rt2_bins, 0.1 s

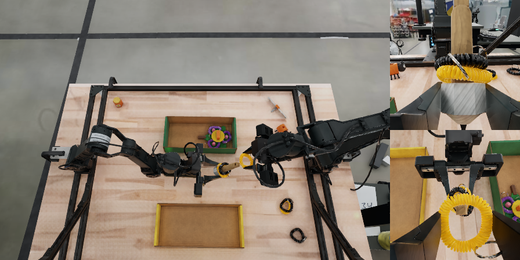R -46 -147 244, 1 70 -72, 100 -3 -2, 44. L -46 -69 120, -3 -100 -4, -100 3 0, 36. Camera -301 6 1047, 41 1 -91, 0 -100 -1

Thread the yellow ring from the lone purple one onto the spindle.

0 128 129 128 128 128 128 255 128 128 128 128 128 128 255
